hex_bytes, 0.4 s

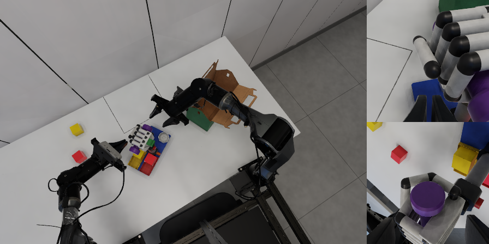R -93 785 270, -69 68 -25, 72 59 -37, 55. L -226 823 187, 58 47 67, 76 -1 -65, 4. Camera 1038, 0 95 31, 100 0 0

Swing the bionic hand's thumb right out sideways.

80380280380080080071A8F58018E98107847E7F75
